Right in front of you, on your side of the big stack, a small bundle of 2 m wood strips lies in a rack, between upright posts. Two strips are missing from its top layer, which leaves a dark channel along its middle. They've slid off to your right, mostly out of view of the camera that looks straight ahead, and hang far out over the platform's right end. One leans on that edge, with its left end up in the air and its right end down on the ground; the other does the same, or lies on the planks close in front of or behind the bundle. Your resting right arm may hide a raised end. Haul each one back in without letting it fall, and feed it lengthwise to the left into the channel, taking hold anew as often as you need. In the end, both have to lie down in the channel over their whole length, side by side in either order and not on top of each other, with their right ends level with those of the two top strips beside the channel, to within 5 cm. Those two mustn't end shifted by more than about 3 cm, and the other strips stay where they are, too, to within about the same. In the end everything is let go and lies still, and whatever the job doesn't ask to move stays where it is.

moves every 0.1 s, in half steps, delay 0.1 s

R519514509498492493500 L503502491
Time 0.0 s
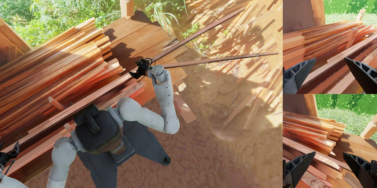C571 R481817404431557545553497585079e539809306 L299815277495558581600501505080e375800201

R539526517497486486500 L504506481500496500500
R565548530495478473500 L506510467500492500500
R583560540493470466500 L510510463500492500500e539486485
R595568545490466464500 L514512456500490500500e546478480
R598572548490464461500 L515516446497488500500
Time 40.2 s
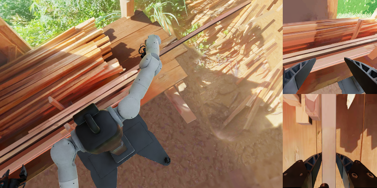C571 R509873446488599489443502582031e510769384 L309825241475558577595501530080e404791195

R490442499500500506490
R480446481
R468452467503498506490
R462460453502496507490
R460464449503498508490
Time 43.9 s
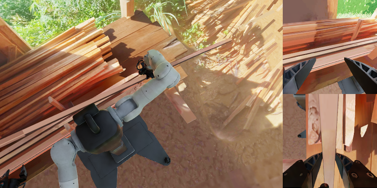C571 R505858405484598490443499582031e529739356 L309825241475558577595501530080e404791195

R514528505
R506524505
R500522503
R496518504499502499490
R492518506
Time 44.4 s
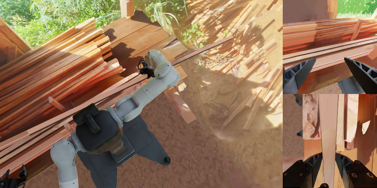C571 R507861408485599491443499582031e530743358 L309825241475558577595501530080e404791195

R490520505500502500490
R500500500500500500490
R500500500500500500490
R504498493
R505496494
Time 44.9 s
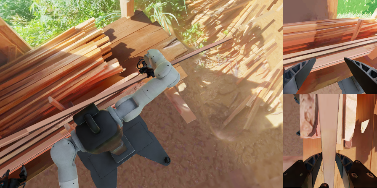C571 R506860410487599492443499582031e530743358 L309825241475558577595501530080e404791195

R504496496e499496499
hold
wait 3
R504500496
R507498490499502499490
R507504487
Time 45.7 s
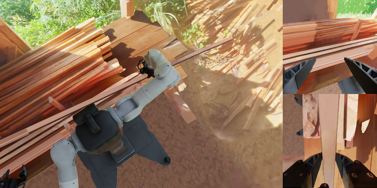C571 R507860409487599492443499582031e530742358 L309825241475558577595501530080e404791195

R507508490
R501512493
R500514494
R496510499
R493506504
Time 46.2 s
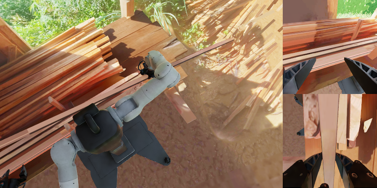C571 R508862407487599492444499583031e530742358 L309825241475558577595501530080e404791195

R492504506
R492504506
R495502506
R492502509
R492502509
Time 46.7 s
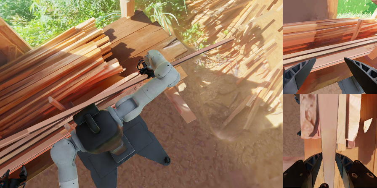C571 R507862409488599491444500583031e530743359 L309825241475558577595501530080e404791195

R492502509
R490502507
R490502507
R492502506
R493502507
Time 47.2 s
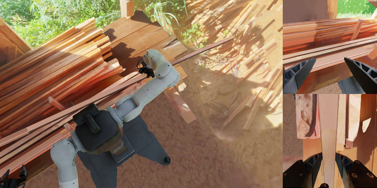C571 R506862410488599491444500583031e530745359 L309825241475558577595501530080e404791195

R493502507
R492502506
R492502506
R492502506
R493502507
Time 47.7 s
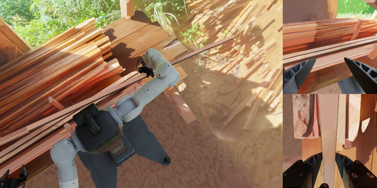C571 R505862411488599491444500583031e530746360 L309825241475558577595501530080e404791195

R493500507
R492500506
R493502504
R496502504
R497502503
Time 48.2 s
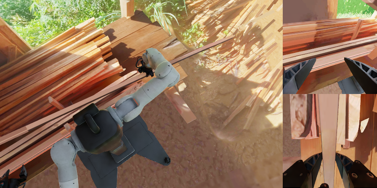C571 R504862412488599491444500583031e530746360 L309825241475558577595501530080e404791195

hold
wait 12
R484490482497500503490
R470482464495498506490
R454474449493498507490
R449470444493498507490
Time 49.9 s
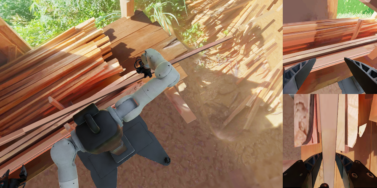C571 R499860408484598489444500583031e530744359 L309825241475558577595501530080e404791195

R437466441493500507490
R431466439493500507490
R424466435492498509490
R420466433492498509490
R418468432493500507490
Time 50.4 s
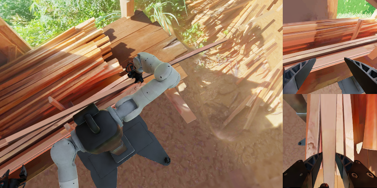C571 R481852393476596484443500582031e529738355 L309825241475558577595501530080e404791195

R420472433493500507490
R418480432493498507490
R414488431493498507490
R413498429490498507490
R415504426490498507490
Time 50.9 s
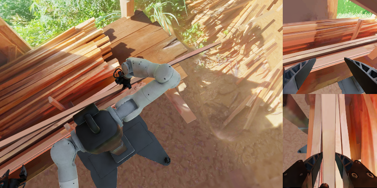C571 R458846379469593481444499583031e530739355 L309825241475558577595501530080e404791195

R418510426492498506490e501550542
R420512425490498505490e500570550
R422512425490498505490
R421510421490498505490
R424512418489498503490
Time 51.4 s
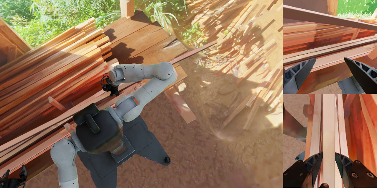C571 R437846366465592480444496583031e528753366 L309825241475558577595501530080e404791195

R428524416486500500490
R436540413487498496490e381458580
R448548413488492492490
R458546422490490490490
R454540441494492495490
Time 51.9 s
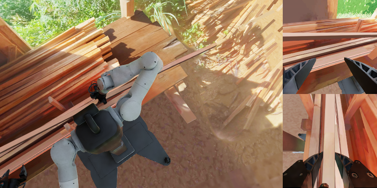C571 R416850352461589477445498584031e508754382 L309825241475558577595501530080e404791195

R454536449496494496490
R460536452496494496490
R462532456497496497490e420524521
R463526457
R470522461
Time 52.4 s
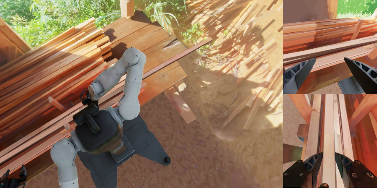C571 R403856342461589475444499583031e486756390 L309825241475558577595501530080e404791195

R476520470
R491512480
R501506490e484496499
R504504496e491492497
R504502498
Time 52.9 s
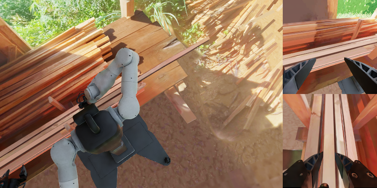C571 R398859337462589474443500582031e477758391 L309825241475558577595501530080e404791195

hold
hold
hold
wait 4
R500500497500500500514
R499500499500500500508
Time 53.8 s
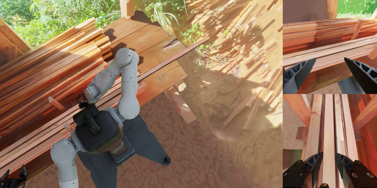C571 R398859337463589474443500582031e476758390 L309825241475558577595501530080e404791195

R500500500500500500506
R503504500
R503504500
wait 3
R509478505
R515456511
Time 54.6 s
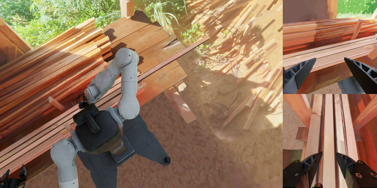C571 R399859337463589473442500582039e478757390 L309825241475558577595501530080e404791195

R531440532503500500500
R551436548
R573456568504504498500
R589476581507504496500
R593484582507504496500
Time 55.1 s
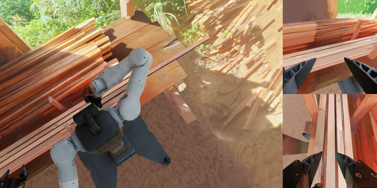C571 R415849347468591474441502581039e499753384 L309825241475558577595501530080e404791195

R590482582507506498500e648552433
R588482582507506501500e646590420
R585480579506506503500
R576476585507506504500
R581478586506506505500e561690390
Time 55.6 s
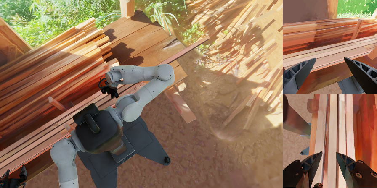C571 R441848365476595480439502580039e532770367 L309825241475558577595501530080e404791195

R612494588501510499500e543622395
R623514568496512493500
R611512563500508492500
R612514561500504489500
R615518558498502487500
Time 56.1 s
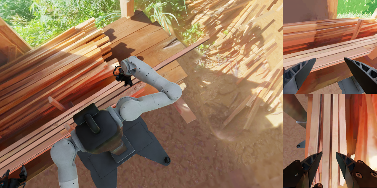C571 R467844388477597487441497581039e542790348 L309825241475558577595501530080e404791195

R614516560500504489500
R612518561501504490500
R611520566501504490500
R604526564503504491500
R595528562504502493500
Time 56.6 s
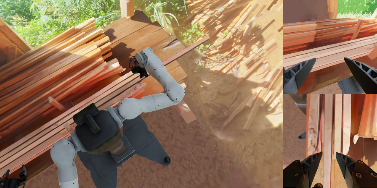C571 R495848405485598490442500581039e545783345 L309825241475558577595501530080e404791195

R571522547503502494500
R552516535
R526510519
R510504507
R500500503
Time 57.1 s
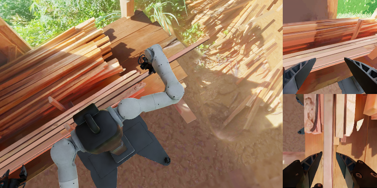C571 R509852414488599492442500582039e544783346 L309825241475558577595501530080e404791195

hold
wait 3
R506512503501500499517
R511524505501500499517
R517534508499500499509
R519538509
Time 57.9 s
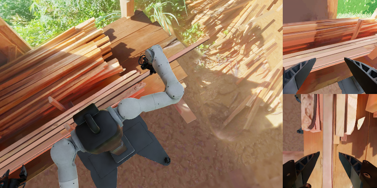C571 R510856416489599492442500582055e544783347 L309825241475558577595501530080e404791195

R517536508
R516532507
R510518504
R504504501
hold
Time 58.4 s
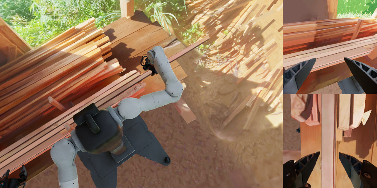C571 R513863417489599492442500582055e543782349 L309825241475558577595501530080e404791195

hold
hold
R500500500500500500460
R500500500500500500460
R501500499500500500460
R500500500500500500469
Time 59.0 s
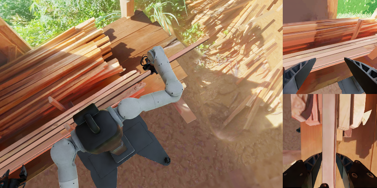C571 R513863417489599492442501582031e543782349 L309825241475558577595501530080e404791195

R500500500500500500469
R500500500500500500469
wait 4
R487484491500500503490
R471466481499498504490
R450456472497498506490
R437454465499498507490
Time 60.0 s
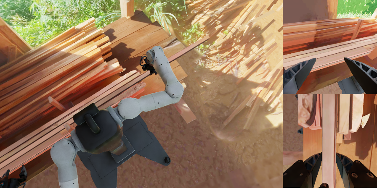C571 R510859414489599490442501582031e544783347 L309825241475558577595501530080e404791195

R419470455499496507490
R409486445499496507490
R405494438496496507490
R403496437496496507490
R403498437496496507490
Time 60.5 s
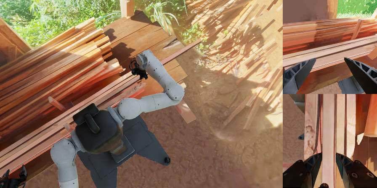C571 R490854401484598488442501582031e545784345 L309825241475558577595501530080e404791195

R403500437496496507490
R403500437496496507490
R403500437496496507490
R404500435497494506490
R406498437497494506490
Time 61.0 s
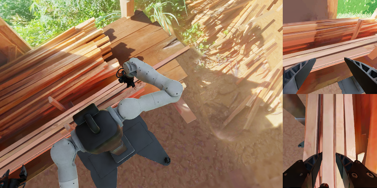C571 R466856385479596484443501582031e542782350 L309825241475558577595501530080e404791195

R406496434496494507490
R406494434496494507490
R407494432496494507490
R407494432497494506490
R409496431497494506490
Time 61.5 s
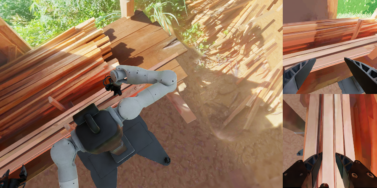C571 R442856369472594481443500582031e533777365 L309825241475558577595501530080e404791195

R411498431496492504490
R415500426494492503490
R413500427497494503490
R414502422496494504490
R414504422493492504490e374478552
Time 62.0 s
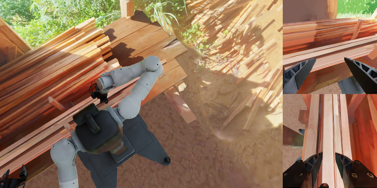C571 R418855354467592478443499582031e510769384 L309825241475558577595501530080e404791195

R414504422493494504490e367478543
R409498431500494506490
R408498428497494506490
R413502424493494504490
R410502424495496506490e375494496
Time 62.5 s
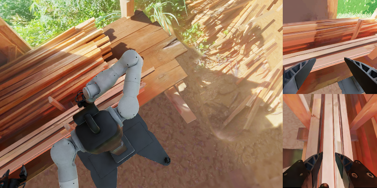C571 R395855337463590475443500582031e480768392 L309825241475558577595501530080e404791195

R410500424495498506490e375484484
R422502440499496507490
R432506450499498507490
R463518466e440488479
R481522482e457474482
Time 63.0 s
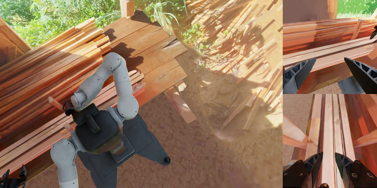C571 R377858323460587471443501582031e457769389 L309825241475558577595501530080e404791195

R492510500
R493498499
R497494497
R497494497
R496494499
R496494499
R497496497
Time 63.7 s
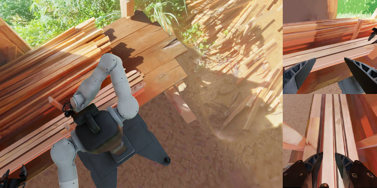C571 R376860322460587472443500582031e452767387 L309825241475558577595501530080e404791195

R497496497
hold
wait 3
R500500500500500500514
R500500500500500500508
R501502501500500500505
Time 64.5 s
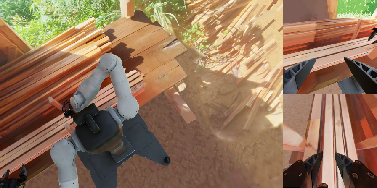C571 R375859322459586471443500582036e452766387 L309825241475558577595501530080e404791195

R507508504
R506506503
R503504503
R501504501
hold
hold
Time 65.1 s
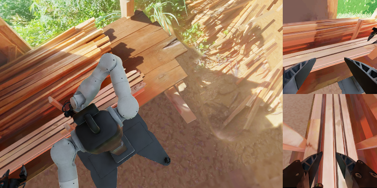C571 R375859322459586471442500582038e452766387 L309825241475558577595501530080e404791195

R506480505
R512460511
R520434519e535426497
R531422529e554414495
R548422554
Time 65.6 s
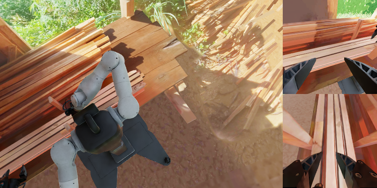C571 R380851323460587470442502582038e459759387 L309825241475558577595501530080e404791195

R567430566
R576436574
R578436575
R572438570
R564440566502506504500
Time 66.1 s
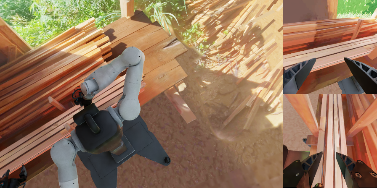C571 R399836338461587470441502581038e488749386 L309825241475558577595501530080e404791195

R547452552502504504500
R532462539
R516480521
R503490508
hold
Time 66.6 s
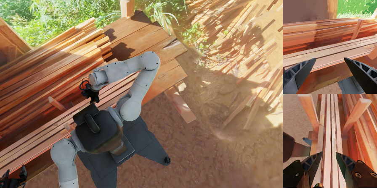C571 R409828348459587471443500582038e509750381 L309825241475558577595501530080e404791195

hold
hold
hold
hold
hold
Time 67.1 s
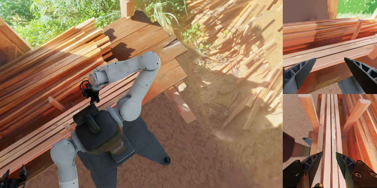C571 R409828348459587471443500582038e509750381 L309825241475558577595501530080e404791195

hold
hold
hold
hold
hold
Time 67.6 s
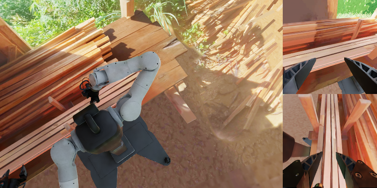C571 R409828348459587471442500582038e509750380 L309825241475558577595501530080e404791195

hold
hold
hold
hold
hold
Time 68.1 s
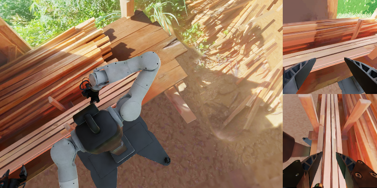C571 R409828348459587471442500582038e509750380 L309825241475558577595501530080e404791195

done
